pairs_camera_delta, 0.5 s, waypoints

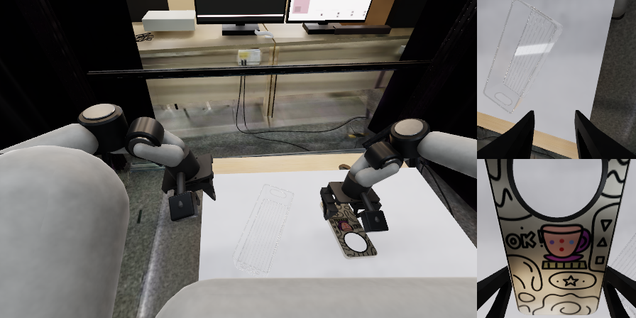R 267 146 614, -6 78 62, -99 2 -12, 79. L -73 86 520, 31 69 65, -94 30 13, 35. Base. Camera 665, 0 -70 -72

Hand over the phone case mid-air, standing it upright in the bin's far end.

R: position x=-13 y=-25 z=-14 rotation rx=-5.9 ry=+6.0 rz=+8.5 grip=-7 | L: position x=+18 y=-12 z=+0 rotation rx=-1.2 ry=+3.2 rz=-6.1 grip=+1 | base forward=+0 left=+0 turn_left=+0.0
